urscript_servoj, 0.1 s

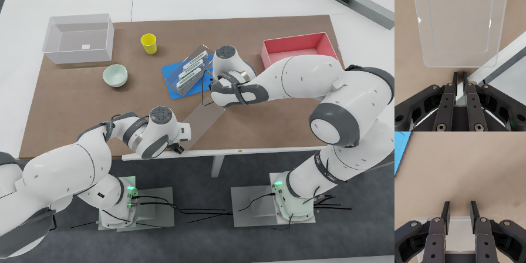R joints 23 5 14 -134 -2 137 84, 397 -96 18, -1 -3 -100, -69 -72 2, 28. L joints -38 -30 -29 -168 -21 140 -1, 170 135 13, 0 0 -100, -69 -73 0, 12. Camera -156 20 1026, 37 0 -93, -4 -100 -2
servoj([0.3938, 0.0898, 0.2460, -2.3408, -0.0333, 2.3981, 1.4600]) # right
rq_move(172) # right
servoj([-0.6567, -0.5165, -0.5129, -2.9268, -0.3704, 2.4365, -0.0131]) # left
rq_move(221) # left

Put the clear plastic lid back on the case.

servoj([0.3895, 0.1112, 0.2419, -2.3217, -0.0129, 2.4124, 1.4258]) # right
rq_move(220) # left
